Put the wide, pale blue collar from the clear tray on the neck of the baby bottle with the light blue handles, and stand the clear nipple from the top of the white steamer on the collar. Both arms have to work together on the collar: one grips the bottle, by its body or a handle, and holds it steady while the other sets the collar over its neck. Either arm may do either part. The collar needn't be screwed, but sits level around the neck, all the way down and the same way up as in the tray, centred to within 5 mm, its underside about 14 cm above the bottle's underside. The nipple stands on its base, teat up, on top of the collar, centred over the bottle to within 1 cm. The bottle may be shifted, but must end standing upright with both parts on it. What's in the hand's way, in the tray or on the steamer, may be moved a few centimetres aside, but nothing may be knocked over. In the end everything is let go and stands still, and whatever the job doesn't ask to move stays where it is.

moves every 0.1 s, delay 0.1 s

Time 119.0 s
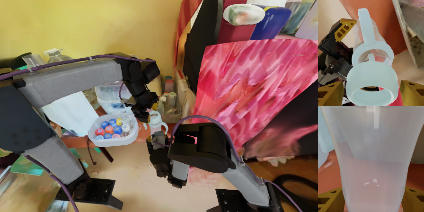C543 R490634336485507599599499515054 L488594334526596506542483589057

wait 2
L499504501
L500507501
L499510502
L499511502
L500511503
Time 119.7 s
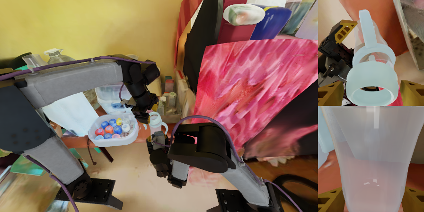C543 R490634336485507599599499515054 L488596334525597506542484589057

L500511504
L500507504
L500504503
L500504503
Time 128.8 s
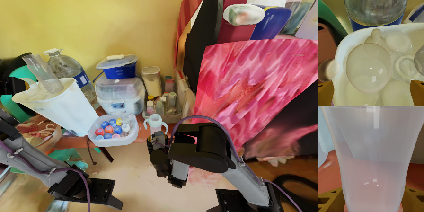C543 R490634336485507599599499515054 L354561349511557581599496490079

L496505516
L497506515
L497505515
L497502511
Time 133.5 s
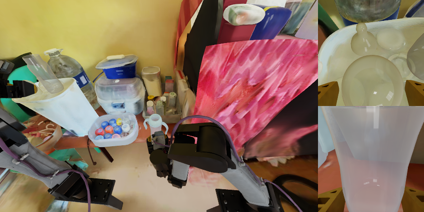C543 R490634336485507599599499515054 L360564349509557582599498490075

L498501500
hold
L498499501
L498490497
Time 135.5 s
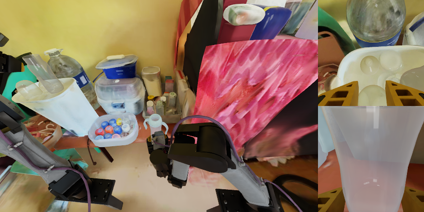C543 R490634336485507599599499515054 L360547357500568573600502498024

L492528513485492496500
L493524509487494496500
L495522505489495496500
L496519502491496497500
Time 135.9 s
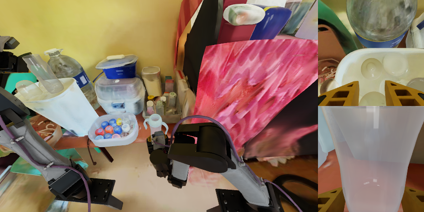C543 R490634336485507599599499515054 L358551361498574567600500502024

L497517500492497497500
L498515501493498497500
L498515502494498497500
L497515503494499497500
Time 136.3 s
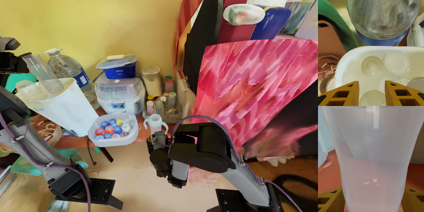C543 R490634336485507599599499515054 L358551361497576565600500504024

L497514502495499497500
L498510501496499498500
L500504499
hold
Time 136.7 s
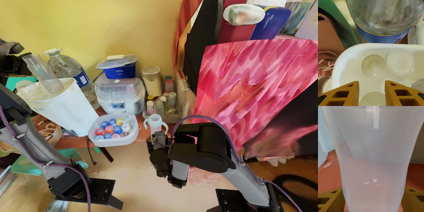C543 R490634336485507599599499515054 L357556362499579561600497505024

L501498500
L501498500
L501498500
L501498500
L501498500
L500498500
L500498500
L500498500
L500498500
L500498500
L500498500
L500498500
hold
L500498500
hold
L500498500
L501503505
L502509509
L502511511
L501508511
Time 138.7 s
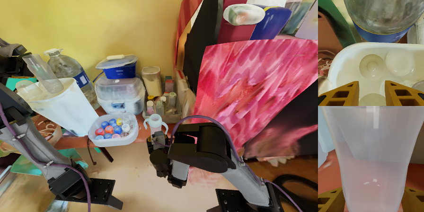C543 R490634336485507599599499515054 L358558363500580560600496505024

L498504509502499503500
L497504507502499503500
L497505506
L497506506
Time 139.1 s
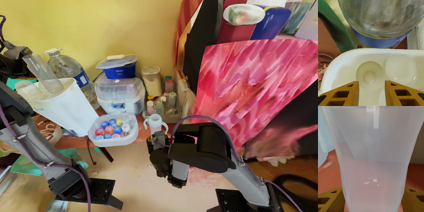C543 R490634336485507599599499515054 L358561366500579561600496504024

L498508506
L498509505
L498507503
L498506500
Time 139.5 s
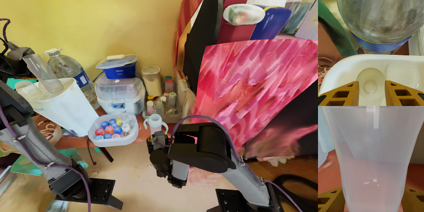C543 R490634336485507599599499515054 L358562368500578563600497504024

L498506498498498500484
L498506498498498500484
L498505498498498500493
L498505499
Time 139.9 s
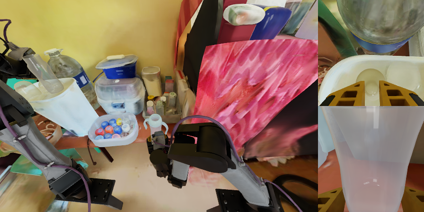C543 R490634336485507599599499515054 L358562368500578562600497504011

L498505499
L499505499
L499496499
L499488499
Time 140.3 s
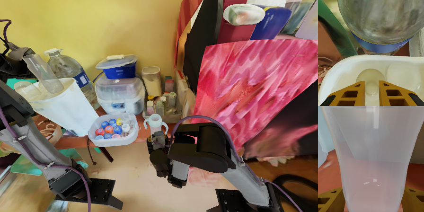C543 R490634336485507599599499515054 L358562368499578563600497505010

L499483499
L501486500
L503500499497501496500
L504509498496501494500
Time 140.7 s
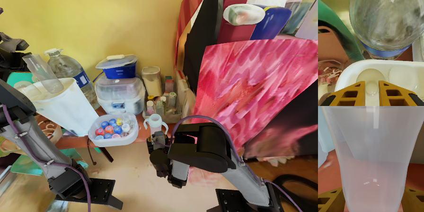C543 R490634336485507599599499515054 L357554369494576564600503506010

L504513498495501494500
L502511500497501496500
L501509502498501497500
L501508502499501497500
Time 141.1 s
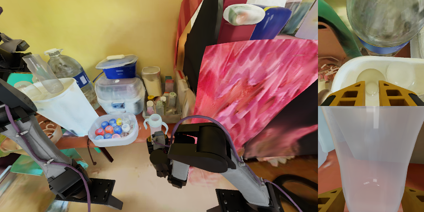C543 R490634336485507599599499515054 L358555368496579562600500506010

L501501502
L501501502
L501500502
L501500502
L501500502
L501499502
L500499502
L500498502
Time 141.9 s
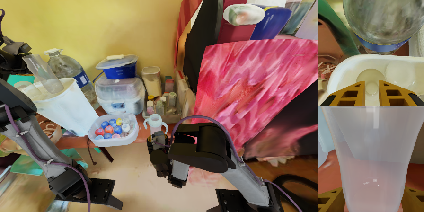C543 R490634336485507599599499515054 L358557368498579561600498506010

L499498502
L499499501
L499499501
hold
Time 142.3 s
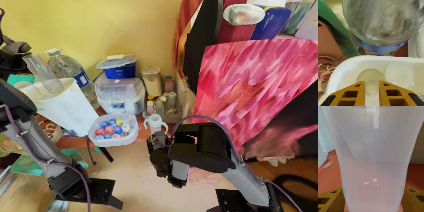C543 R490634336485507599599499515054 L358557368498579561600498506010

hold
L497493501503500501500
L495487501506499502500
L493472501512498503500
L493460500517496505500
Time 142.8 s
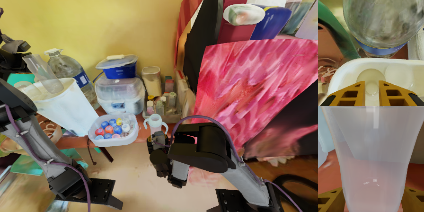C543 R490634336485507599599499515054 L358555369498577563600498505010

L494445496521495507500
L498432492523494510500
L507425488524494511500
L513424487523494512500
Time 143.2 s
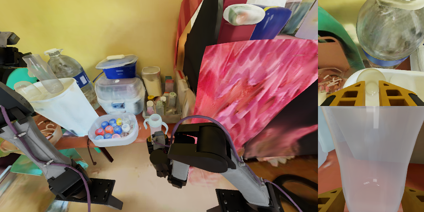C543 R490634336485507599599499515054 L355546370493567574600501509010

L521430488521495510500
L525436491518496509500
L532449499516500505500
L539457505514504503500
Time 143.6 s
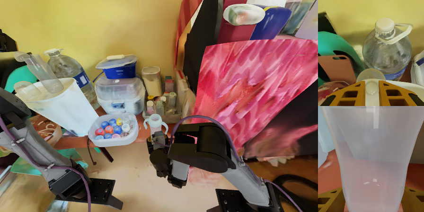C543 R490634336485507599599499515054 L360529367485552584599507514010

L548463508512507500500
L555467509511510499500
L564476507508512497500
L570483505505514496500
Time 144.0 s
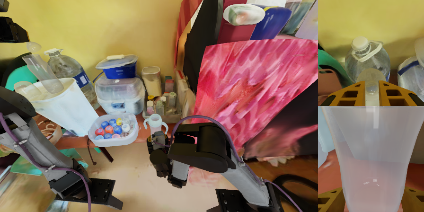C543 R490634336485507599599499515054 L374523373494546589600504504010

L575493498500513495500
L577501493497513495500
L577515484491511497500
L575523478488510499500
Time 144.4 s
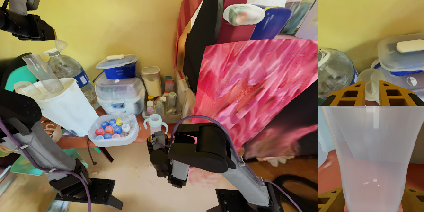C543 R490634336485507599599499515054 L400524376515547587599498484010

L571530471487508501500
L567535468486508503500
L563538466487507505500
L561537468490508507500
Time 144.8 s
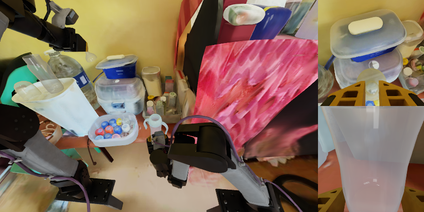C543 R490634336485507599599499515054 L428536370531560574594492466010

L558540468492508508500
L555538470495508508500
L552537472499508507500
L551536474501508506500
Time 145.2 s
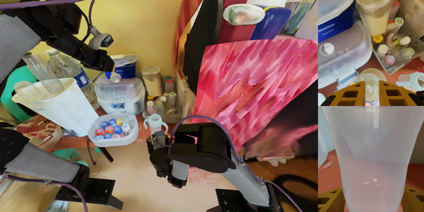C543 R490634336485507599599499515054 L452553358540573555586491450010

L550536475503508505500
L550535477504508505500
L548535478505508504500
L547535479506509503500
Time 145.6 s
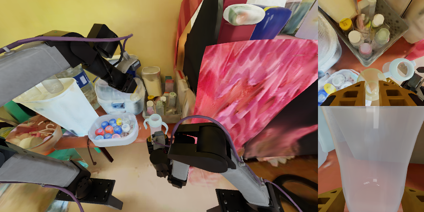C543 R490634336485507599599499515054 L473570347544579542576492435010

L542531481507508501500
L539528484507507501500
L529519491508504500500
L522514497507502499500
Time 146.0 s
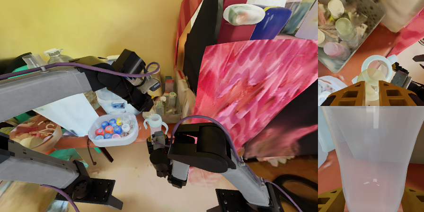C543 R490634336485507599599499515054 L488583337547581534565494424010

L510508504506499500500
L503504508505497500500
L499500508505496501500
L497500507504496501500
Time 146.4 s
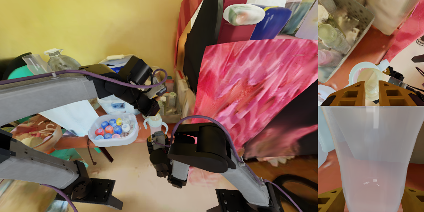C543 R490634336485507599599499515054 L493586335550580534562495421010

L496501506504496502500
L496502505503496502500
L496502504503497502500
L497501503502498501500
